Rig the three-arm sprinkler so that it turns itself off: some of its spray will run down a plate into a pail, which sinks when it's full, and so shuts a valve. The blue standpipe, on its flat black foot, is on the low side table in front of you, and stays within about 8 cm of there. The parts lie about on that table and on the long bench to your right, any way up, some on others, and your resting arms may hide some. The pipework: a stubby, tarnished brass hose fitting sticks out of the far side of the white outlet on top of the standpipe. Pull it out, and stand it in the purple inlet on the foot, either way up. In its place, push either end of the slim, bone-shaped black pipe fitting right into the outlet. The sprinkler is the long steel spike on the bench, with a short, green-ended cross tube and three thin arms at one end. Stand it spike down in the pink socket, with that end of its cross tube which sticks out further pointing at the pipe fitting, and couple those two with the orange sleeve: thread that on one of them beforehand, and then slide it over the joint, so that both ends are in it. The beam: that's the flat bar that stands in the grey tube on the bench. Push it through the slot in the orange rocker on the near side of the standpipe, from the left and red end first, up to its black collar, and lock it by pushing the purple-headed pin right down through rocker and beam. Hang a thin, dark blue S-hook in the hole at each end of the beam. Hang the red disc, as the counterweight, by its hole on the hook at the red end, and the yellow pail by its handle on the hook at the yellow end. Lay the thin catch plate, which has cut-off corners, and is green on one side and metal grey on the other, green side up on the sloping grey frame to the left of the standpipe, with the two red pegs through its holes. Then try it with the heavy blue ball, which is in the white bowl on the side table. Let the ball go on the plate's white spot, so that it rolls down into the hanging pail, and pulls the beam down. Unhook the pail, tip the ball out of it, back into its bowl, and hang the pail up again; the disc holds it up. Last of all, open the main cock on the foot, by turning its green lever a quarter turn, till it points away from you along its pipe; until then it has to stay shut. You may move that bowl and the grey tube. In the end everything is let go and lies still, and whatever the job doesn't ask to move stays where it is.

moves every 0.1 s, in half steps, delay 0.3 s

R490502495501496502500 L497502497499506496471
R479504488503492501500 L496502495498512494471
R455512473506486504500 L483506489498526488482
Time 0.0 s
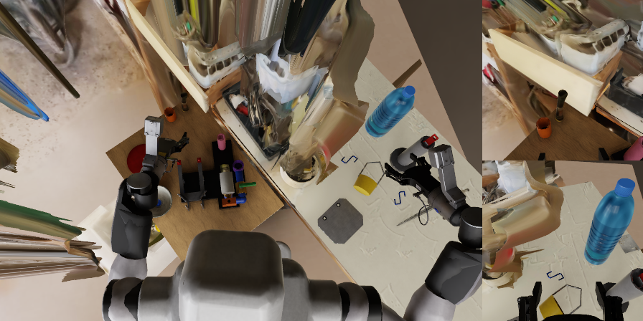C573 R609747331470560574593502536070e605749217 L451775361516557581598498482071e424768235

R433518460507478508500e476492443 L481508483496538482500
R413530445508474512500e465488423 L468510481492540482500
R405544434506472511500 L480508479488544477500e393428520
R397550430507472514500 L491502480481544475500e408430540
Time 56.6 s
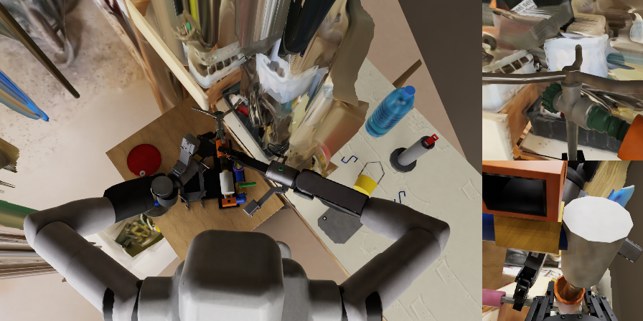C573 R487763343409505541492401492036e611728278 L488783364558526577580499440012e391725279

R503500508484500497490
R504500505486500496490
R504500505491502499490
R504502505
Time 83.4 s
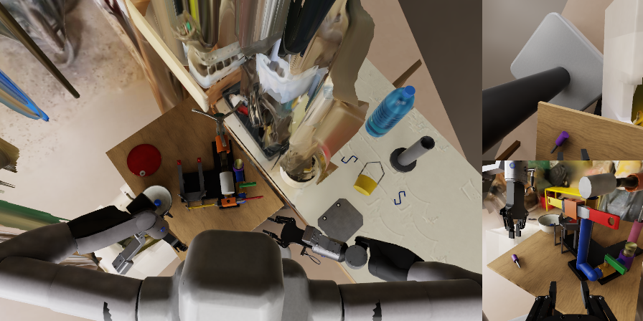C573 R522787291410526535537500593031e628710244 L459803277528594480436534569023e377708259

L528520490511548513500
L521512499506536511500
L510506505503522509500e542484572
L503504508504510505500
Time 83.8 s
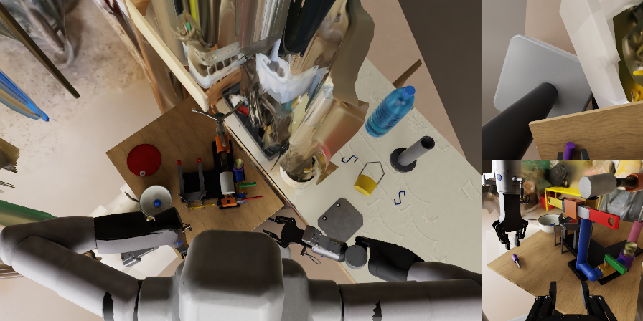C573 R522787291410526535537500593031e628710244 L463808274512598485464518592023e383717271

L498502505
L496502501
hold
hold
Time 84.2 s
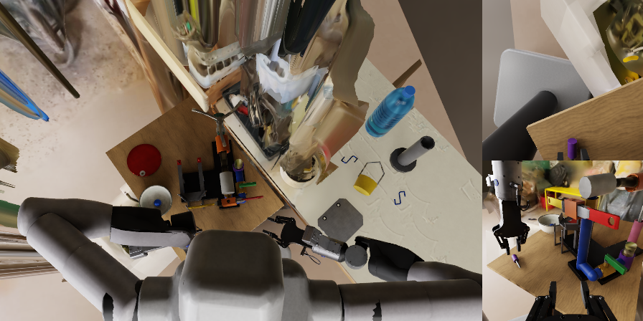C573 R522787291410526535537500593031e628710244 L466809274505599487477514596023e390716284

L500510500
L502518499
L503524497498502501500e520494527
L504528494e524488534
L498522501
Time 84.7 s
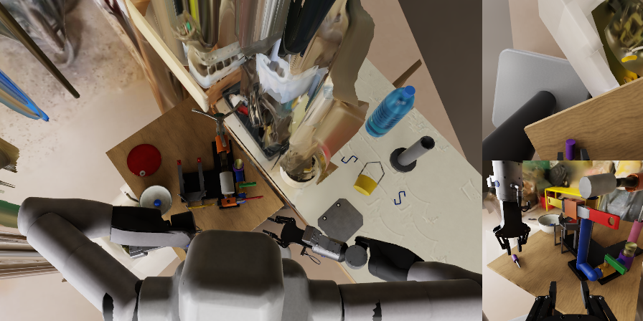C573 R522787291410526535537500593031e628710244 L466810275505599487477514596023e391715285

L496514501
L498508501501500502477e512490515
L499504498501500502477e509490514
L497502503501502502487
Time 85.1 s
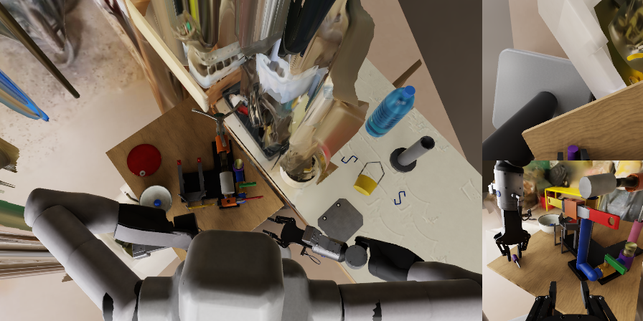C573 R522787291410526535537500593031e628710244 L467815274505599487478514596023e394714289

L498500501500500500487
L496500501500500500487
hold
hold
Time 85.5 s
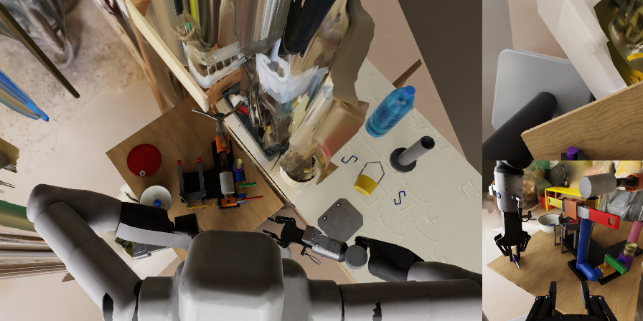C573 R522787291410526535537500593031e628710244 L467815274505599487478514596014e395713290

hold
hold
L497490503
L494476508
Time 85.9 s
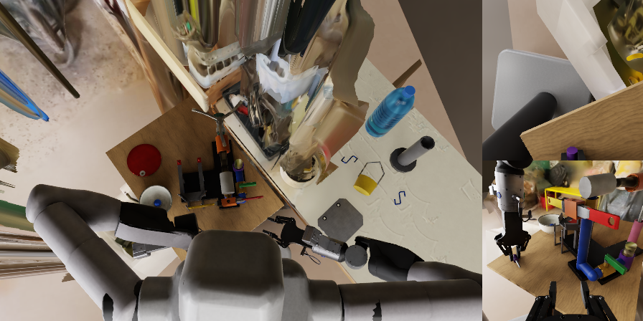C573 R522787291410526535537500593031e628710244 L467815274505599487478514597014e395713290

L494464513494488502490e496458506
L495456517491478503490e498448507
L498452526487464506490
L502450525481452507490
L505450528479450505490
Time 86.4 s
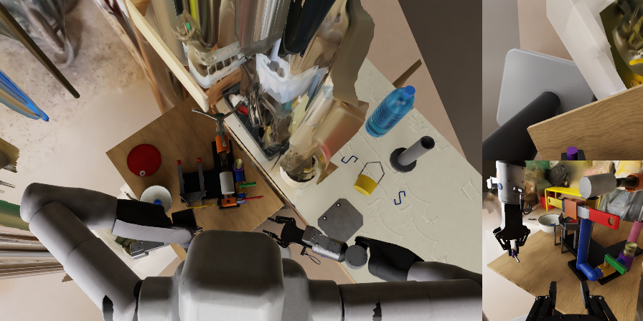C573 R522787291410526535537500593031e628710244 L466810274505598482472519594014e394708290

L505448526476448504490e496446495
L505448528475448502490e495444493
L504448528476450504490
L506446523473450501490
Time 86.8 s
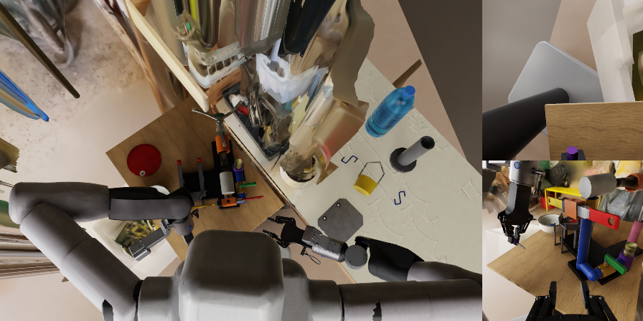C573 R522787291410526535537500593031e628710244 L467799276510594467442532575014e392701289

L505444521470450500490
L507444521469452496490
L507444521468454494490
L510442518466454493490e474504460
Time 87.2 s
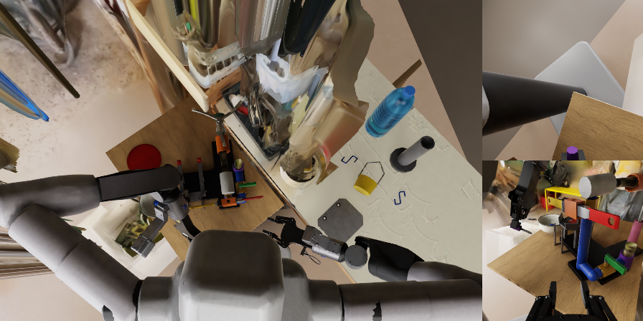C573 R522787291410526535537500593031e628710244 L469787279524585454420544540014e390692286

L510442516467454490490e470514455
L515440514465456485490
L515440514464458483490
L516442516466458480490e473522454
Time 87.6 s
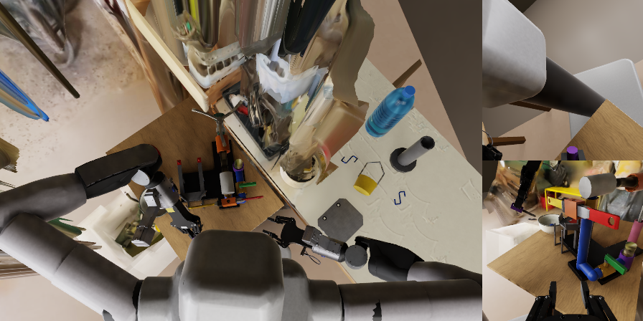C573 R522787291410526535537500593031e628710244 L472774281546570445416554499014e386689280

L518442515465460478490e471534447
L520444516462460475490
L522448516464462475490
L522454516463464473490
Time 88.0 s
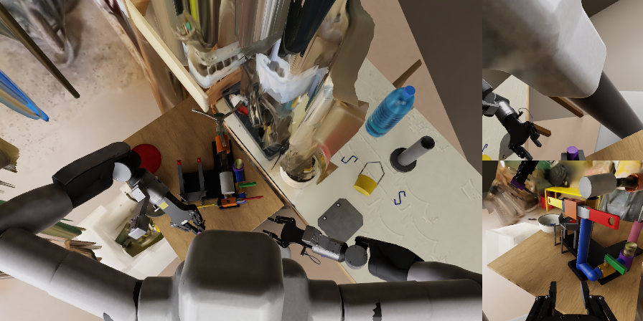C573 R522787291410526535537500593031e628710244 L477761284571547448431559459014e381691271

L525456517462464471490e488536466
L526466521460466471490e490538472
L527474524459466472490
L527488529456466477490
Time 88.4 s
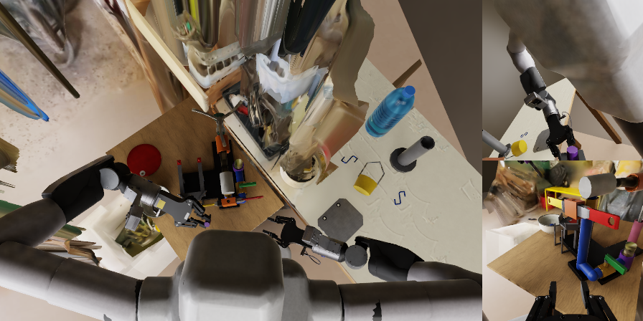C573 R522787291410526535537500593031e628710244 L482749288591518462458555428014e378696264

L526500533454468482490
L525518540450472490490
L523530543449474494490e505530507
L516536535460480499490e503530501
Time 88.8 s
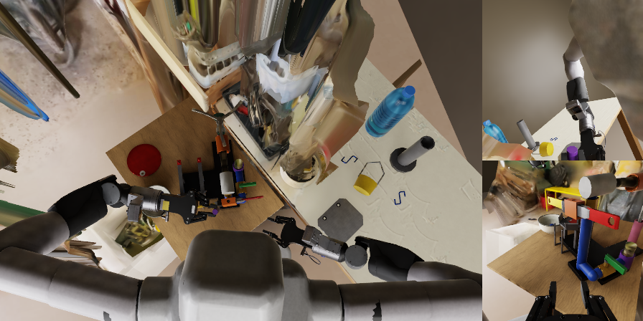C573 R522787291410526535537500593031e628710244 L488744295599492486489535407013e377702262

L512536528468486500490
L509534514484494501490
L507534502
L502520499
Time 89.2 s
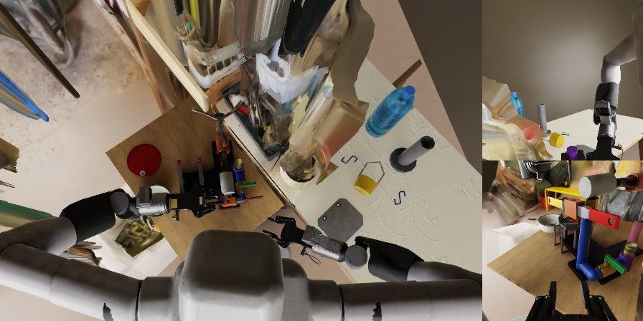C573 R522787291410526535537500593031e628710244 L492749304599488507507504400013e378706264

L500508500
hold
hold
hold
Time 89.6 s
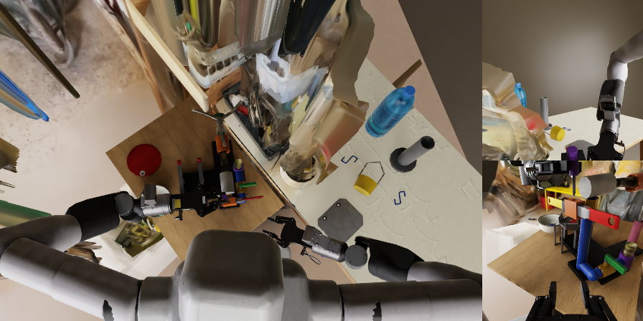C573 R522787291410526535537500593031e628710244 L493754305599489509509500400013e380708267

L500504500
L500508500502498499490
L502512499
L502514499
L502514499
L502514499
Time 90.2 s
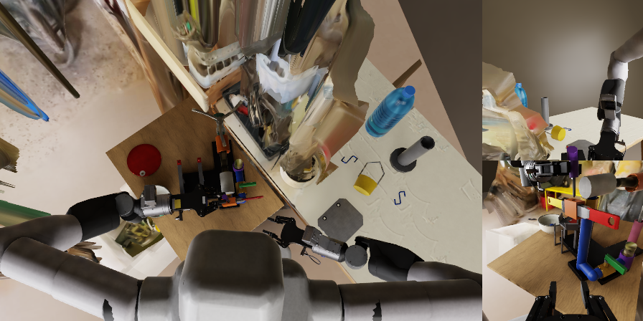C573 R522787291410526535537500593031e628710244 L493755305599488509510500400013e380709268

L502510499e501512496
L500506500e497508492
hold
hold
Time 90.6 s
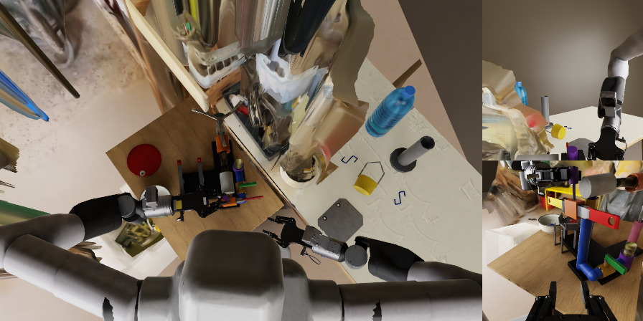C573 R522787291410526535537500593031e628710244 L493757305599488509510500400013e381710269

hold
L501508502
L503516501501500502490
L503524501
L503526501503500501490
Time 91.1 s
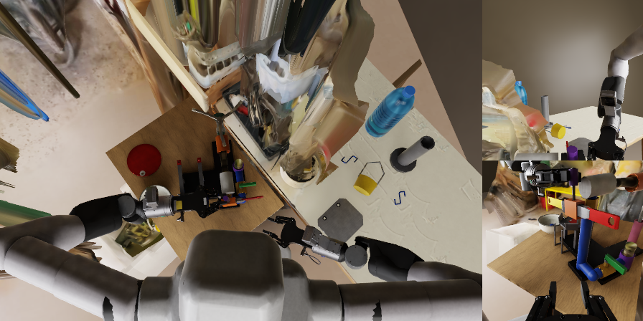C573 R522787291410526535537500593031e628710244 L493758305599488510510500400013e381711268

L503524501
L503518501
L502510499e499512492
Le499508490
